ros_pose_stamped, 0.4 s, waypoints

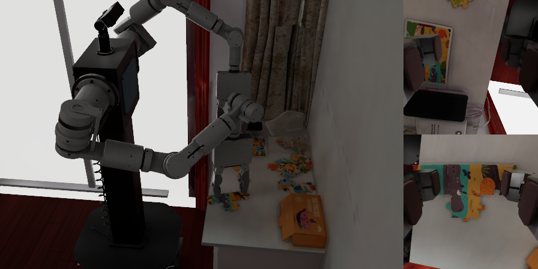R 512 -148 28, 0 1 -100, 97 26 0, 101. L 500 182 121, 2 -20 -98, -99 -13 1, 102. Camera 539 -1560 1284, -9 82 -56, 99 10 0
right_pose: {position: {x: 0.5120, y: -0.1479, z: 0.0283}, orientation: {x: -0.609, y: -0.793, z: -0.002, w: 0.003}}
right_gripper: {position: 0.1010}
left_pose: {position: {x: 0.4998, y: 0.1818, z: 0.1210}, orientation: {x: 0.749, y: -0.655, z: 0.073, w: 0.069}}
left_gripper: {position: 0.1015}

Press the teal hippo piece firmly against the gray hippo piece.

right_pose: {position: {x: 0.5104, y: -0.1479, z: 0.0259}, orientation: {x: -0.609, y: -0.793, z: -0.002, w: 0.004}}
right_gripper: {position: 0.0790}
left_pose: {position: {x: 0.5019, y: 0.1805, z: 0.1227}, orientation: {x: 0.748, y: -0.655, z: 0.075, w: 0.069}}
left_gripper: {position: 0.1012}
